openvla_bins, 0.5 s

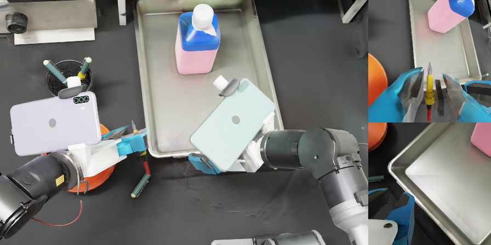R 35 60 800, -52 2 86, 64 -66 40, 24. L -90 26 762, 39 -28 88, 88 -16 -44, 6. Camera 866, 9 -36 -93

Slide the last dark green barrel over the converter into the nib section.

172 120 144 140 152 90 53 128 128 128 128 128 128 0
